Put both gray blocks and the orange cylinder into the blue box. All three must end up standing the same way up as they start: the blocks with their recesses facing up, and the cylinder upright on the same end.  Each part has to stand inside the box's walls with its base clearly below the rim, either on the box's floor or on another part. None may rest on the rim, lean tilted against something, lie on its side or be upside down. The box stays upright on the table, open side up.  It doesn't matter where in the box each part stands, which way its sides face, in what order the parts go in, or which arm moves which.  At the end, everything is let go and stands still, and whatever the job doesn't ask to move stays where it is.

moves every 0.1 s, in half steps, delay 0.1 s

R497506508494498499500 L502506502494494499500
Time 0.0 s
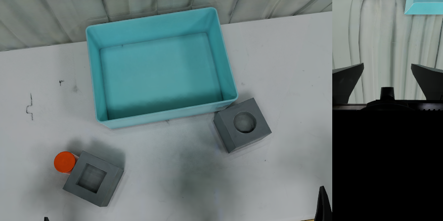C574 R572627257486509599401500486086 L444627242486507599401499486085

R494512513490498498500 L503512505488490498500
R488516522484496497500 L503520507482480497495
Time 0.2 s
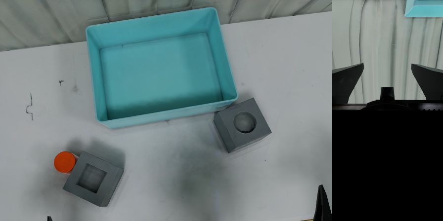C574 R572629258486513598401500486086 L446629243486510598401499486085

R483514527482494497500 L501516508481474494495
R480520533478492496493 L500516510479468492494
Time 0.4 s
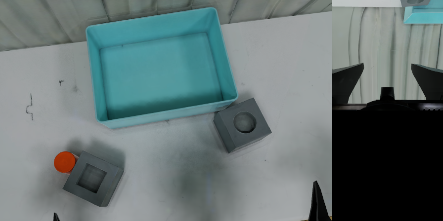C574 R572631259485518597401500485086 L447632243483516597401498483083

R477522536476492496493 L498514512477466490500
R475526538476490496492 L500514512478464488495
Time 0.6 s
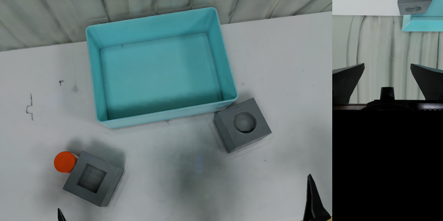C574 R570634263484529594401500484082 L448636245474528592404498473079

R476526540476490496500 L502518511478464486500
R476528540474490495494 L504524509478466486494
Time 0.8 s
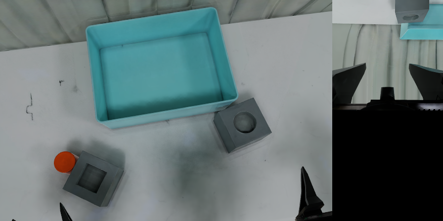C574 R568638266483538591402500481077 L448638246466537586407498464076

R476528540472492495500 L504526509479466484500
R475530538473492493494 L504526509479466484494
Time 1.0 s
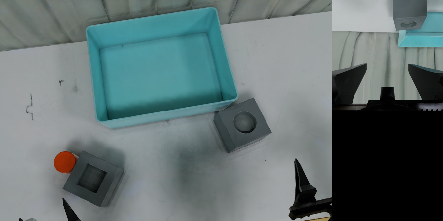C574 R566640270481546587402500479073 L449641247460545579411498455072

R475536536471490493500 L506528509479466484500
R477538534469490492495 L507530507479468482495
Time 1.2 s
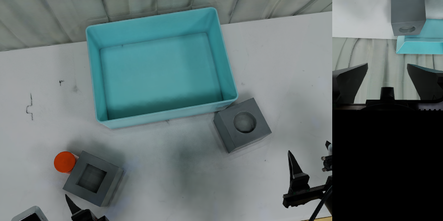C574 R564644274481555582403500477070 L450644248455554571415499447069

R477540534469490492500 L507530507479468482500
R475540534469490492494 L509530508477468480494
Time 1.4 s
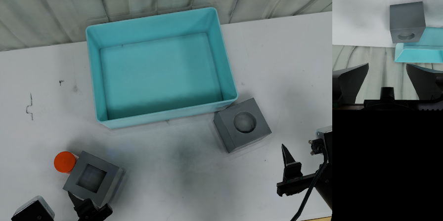C574 R563647278480563575403500475067 L451648249451561562421499439066

R476542532469490492500 L511532508478468478500
R476542530469492492494 L511532506480468476495
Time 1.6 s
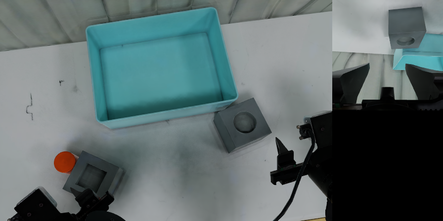C574 R561650281481570568404500473064 L452651250450569553427499432063

R476542530467492490500 L511534506480470476500
R478542531467492490495 L511532506480470476494
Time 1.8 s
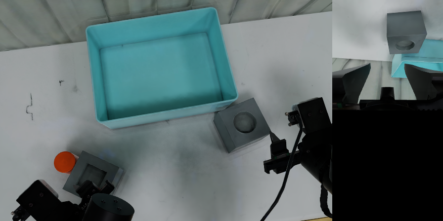C574 R559654285481577561404500470060 L453654251452576543434500425060

R481540527469492490500 L509530504482472478500
R489532514477494492500 L506520501486480485500
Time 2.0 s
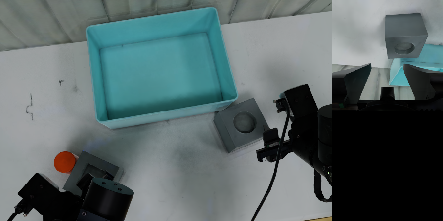C574 R557657289482583553405500468057 L454657252455582534440501420056

R490528508481494492500 L504516501490484488500
R490526510483496493500 L504516503490484490500
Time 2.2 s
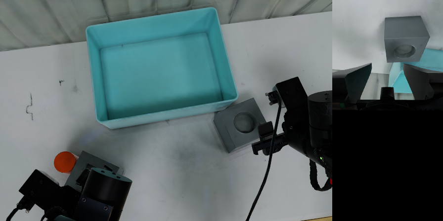C574 R556659290483586547406500467057 L455659252457586529445501416055

R490524510483496495500 L506516503490484490500
R493522507485496495500 L504512501491488492500
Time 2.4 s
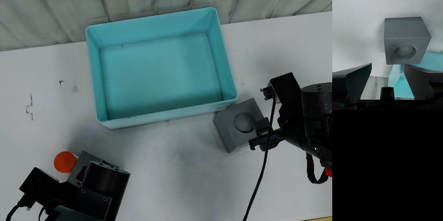C574 R555661292484589543406500466057 L455661253460588525450501414055

R494516501491496496500 L500506498495492495500
R494516501491498496494 L500506500495492495495
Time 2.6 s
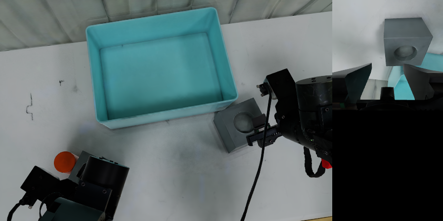C574 R555662293485590540406500465057 L456662253462590522452501412055

R493516503491498496494 L500508502495492495495
R493518505489498496500 L502510502493492495500
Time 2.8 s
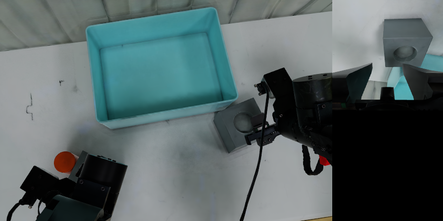C574 R554663294485591539407500464053 L456662253463591520454502411052

R495520505489496496500 L502510500493490495500
R496516501491498496500 L500508498494492497500
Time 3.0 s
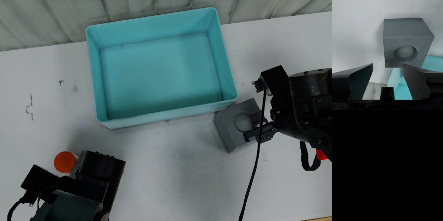C574 R554663295486592536407500464051 L457663254465592518457501410051

R497512495492498499500 L498504498
R499508496 L496500497
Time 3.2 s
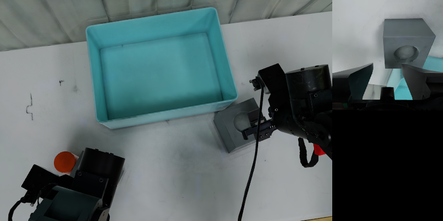C574 R554664295487593535407500463051 L457664254466593517458501409051

R499510496 L496500497
R497510495 L496500497
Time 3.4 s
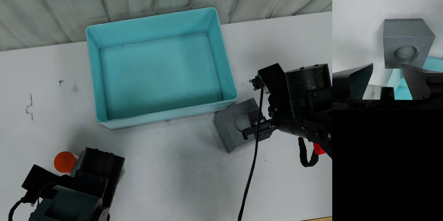C574 R554664295487593534407500463051 L457664254466593517459501409051

R497508495 L496500497
R497508495 L496500497
R497508495 L496500497
R499508496 L496500497
R499508496 L496500497
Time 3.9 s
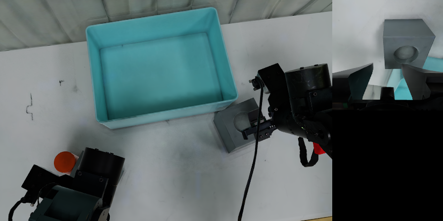C574 R554664295487593534407500463051 L457664254466593517459501409051

R497508495
R497506495
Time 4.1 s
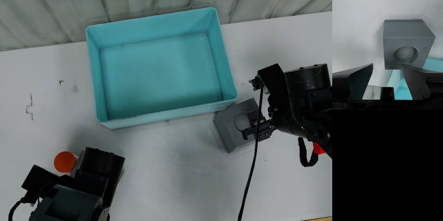C574 R554664295487593534407500463051 L457664254466593516459501409051

R496506497
R496506497
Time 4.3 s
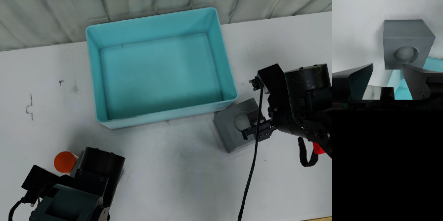C574 R554665295487593534407500463051 L457664253466593515459500409051

R499506496
R496504497
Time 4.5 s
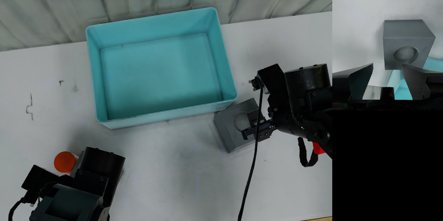C574 R554665295487593533407500463051 L457664253466593515459500409051

R496506497
R498506498
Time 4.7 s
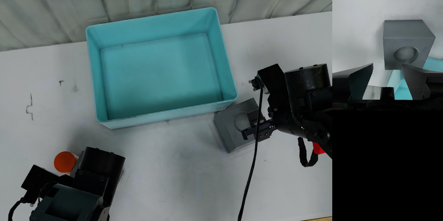C574 R554665295487593533407500463051 L457664254465593515459500409051

R498506498
R496504497
R496504497
R496520499 L502516500
R496538501 L504534499
R496548501 L505546497
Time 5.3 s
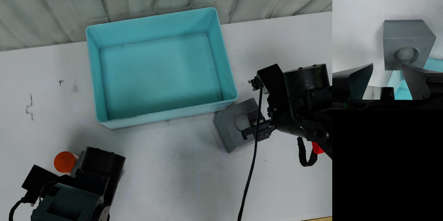C574 R554666295487593533407500463051 L457666253465592515459499409051

R496548501 L504548499
R496536501 L504536501
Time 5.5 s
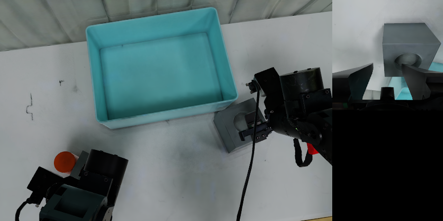C574 R554670295487594533407500463051 L457670253465593515459499409051

R496528499 L504526503
R496516499500498500460 L504512503502498498460
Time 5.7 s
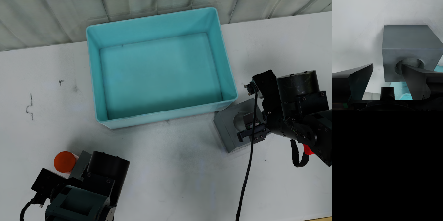C574 R553673296487594533407500463051 L457673253465593515459499409051

R496510497500498500460 L502506500500498500460
R496508497498498500463 L500504498500500500463
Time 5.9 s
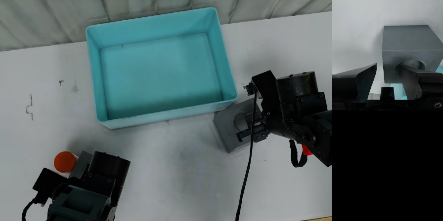C574 R553674296487593533407500463031 L457674253465592515460500408028

R501508496498498500478 L500502498500500500481
R501508496498498500478 L500502498500502500481
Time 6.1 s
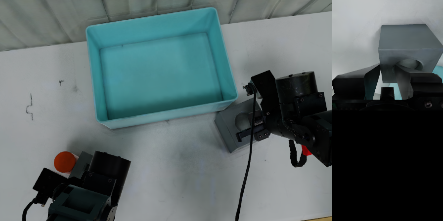C574 R553674296487593533407500463024 L457674253465592515460500408020

R501508496498498500478 L500502498500502500481
R501490496 L505486497
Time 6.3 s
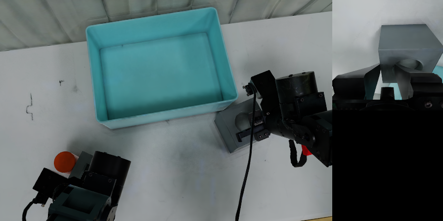C574 R553674296487593533407500462024 L457674253465592515460500408020

R501474496 L509468494
R501444496 L514438499
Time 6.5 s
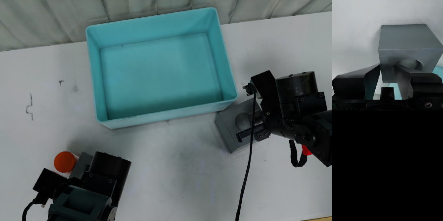C574 R553674295487594532407500462024 L458673253465592515460499409020

R499420504 L519420510
R497402506 L517406519
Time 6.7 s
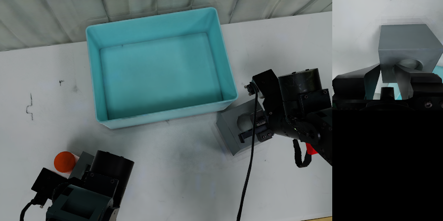C574 R553668295487594532408500461024 L459667253465593515459499409020

R500398500 L514402523
R499410496 L510410522
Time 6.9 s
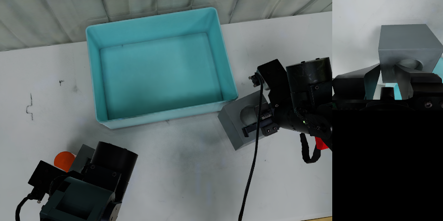C574 R553662296487594533408500461024 L461661255465593516459500409020

R499422496 L509424518
R499444496 L504444511
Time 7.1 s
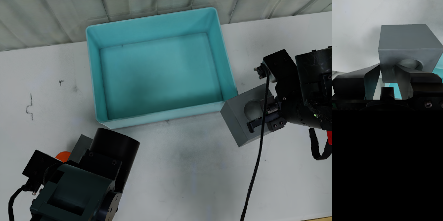C574 R553651296487594533408500461024 L462650258466593516459501409020

R499456496 L502460509
R498474498 L501480504
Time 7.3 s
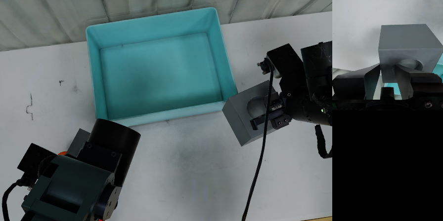C574 R553646296487594532408500461024 L463645260465593516459500409020

R498486500 L502492502
R498492502
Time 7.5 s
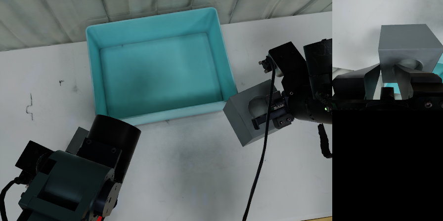C574 R553645295487594531408500461024 L463644260465593515459499409020

R497492504
R497492504 L500496502
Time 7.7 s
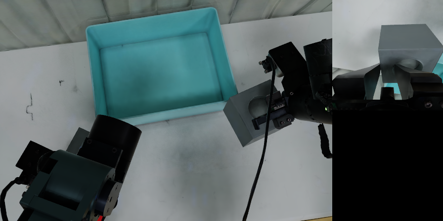C574 R553645295487594531408500461024 L463644260465593514459499409020

R498494502 L500496502
L500496502
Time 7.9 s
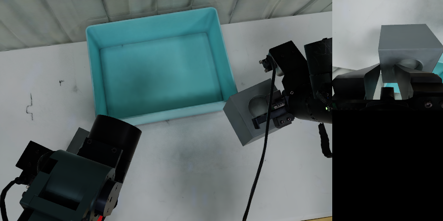C574 R553644296487594532408500461024 L463644260465593514459499409020

L500496502
L500496502
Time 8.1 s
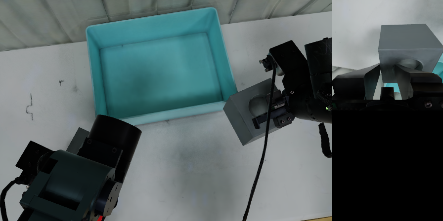C574 R553644296487594532408500461024 L463644260465593514459499409020

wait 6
R488500508500502500490 L503500515500506500490
R479500516500506500490 L507500530500514500490
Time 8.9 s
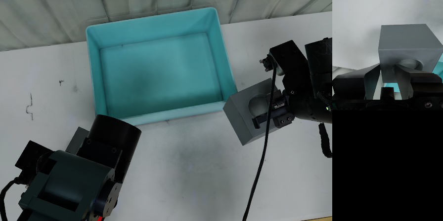C574 R553644296487594532408500462024 L463643260465592515459500409020

R466502530500510500490 L511504549498528500490
R461508536498514498490 L511506561498536500490
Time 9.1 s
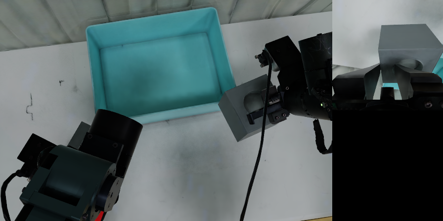C574 R550643298486593533407499463024 L464643263466592517455500411020

R454506542498516498490 L515504572498542498490
R449506546498518498490 L519504573498544498490
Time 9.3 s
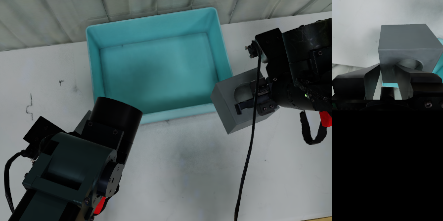C574 R545643302487593534406499466024 L464643269467592521445499416020

R468506531498514498490 L518506548498530498490
R468508529499514496490 L518508548498530498490
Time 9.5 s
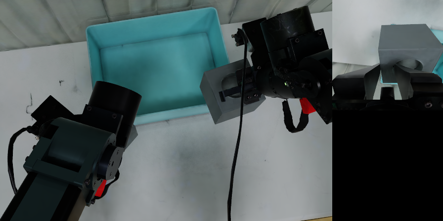C574 R540643306488593534404499470024 L466642276470592525436499423020

R463508538499516496490 L518508558496536497490
R468510531499512496490 L515508550499528496490
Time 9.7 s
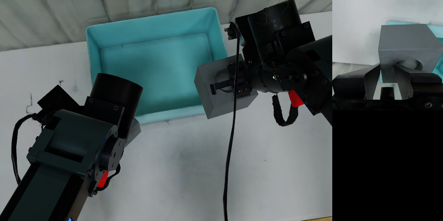C574 R536643309490593535403499474024 L467643280471592527429498429020

R466512528496512497490 L517506550499530496490
R463510538497516495490 L520506559499536496490
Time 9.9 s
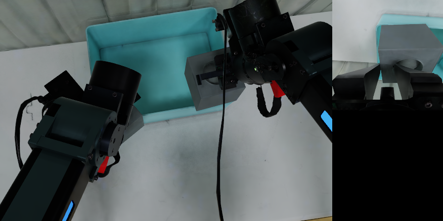C574 R532643312491593535403499477024 L468643284474592529423498436020

R470510531499514496490 L517508550499530496490
R476534518497510495490 L517508552499532496490
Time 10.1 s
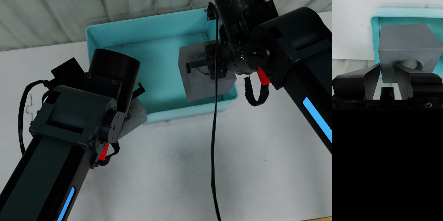C574 R527643316492593536402499481024 L469643289477592531418498443020

R482552523497512495490 L521506563499538496490
R490572523499510494490 L525508576499544496490
